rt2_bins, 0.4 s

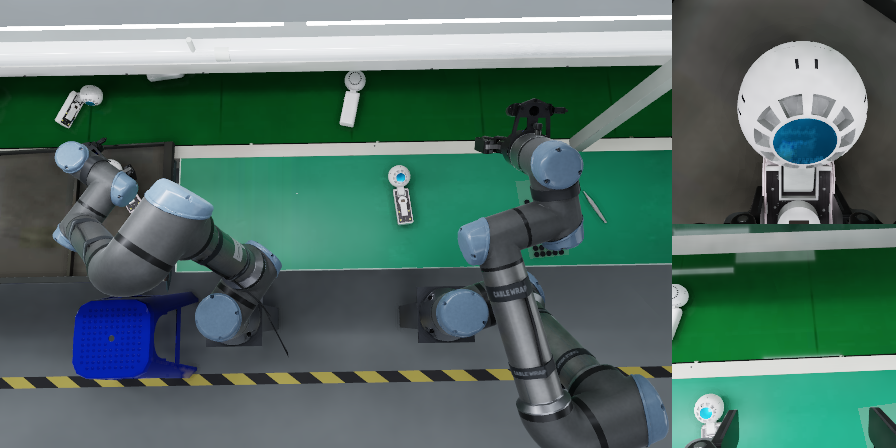R 377 -372 411, 47 -2 -88, -3 -100 1, 88. L 383 636 30, 0 0 -100, 58 -82 0, 45. Camera -17 6 1494, 19 0 -98, -2 -100 0

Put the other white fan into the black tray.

0 128 128 128 128 128 128 0 128 128 128 128 128 128 57
